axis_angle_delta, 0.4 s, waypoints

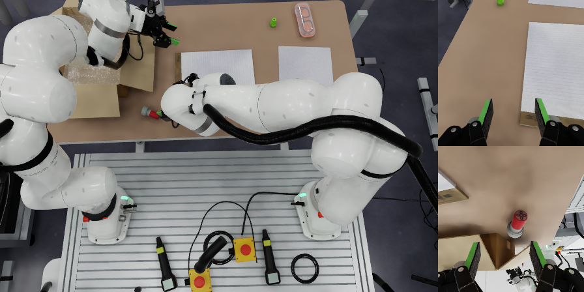R 317 172 75, 20 64 -74, -96 29 0, 69. L 590 136 98, 14 -73 -67, -98 -18 0, 60. Camera -163 -23 1069, 31 0 -95, -1 -100 0

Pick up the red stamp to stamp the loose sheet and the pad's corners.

right position: -2.3 2.6 -1.3; rotation: 0.36 -0.16 -0.92 6.2; gripper: 6.8
left position: 0.0 0.0 0.0; gripper: 6.0
